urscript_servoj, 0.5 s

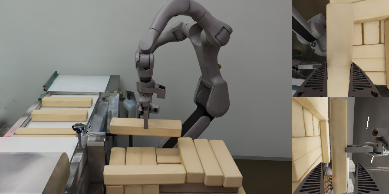R joints -12 -34 -122 -94 -28 -14 -46, 452 182 166, 43 90 5, -2 -4 100, 97. L joints -63 -7 -162 -96 34 -25 46, 452 281 196, -8 -15 -99, 41 90 -17, 72. Camera 977 1682 876, -33 -88 -34, -94 35 0
servoj([-0.2055, -0.5912, -2.1214, -1.6323, -0.4849, -0.2441, -0.8037]) # right
rq_move(48) # right
servoj([-1.1029, -0.1141, -2.8311, -1.6756, 0.5993, -0.4305, 0.7982]) # left
rq_move(101) # left

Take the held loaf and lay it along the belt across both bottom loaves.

servoj([-0.2643, -0.4944, -2.0134, -1.5319, -0.4964, -0.2096, -0.7305]) # right
rq_move(45) # right
rq_move(112) # left
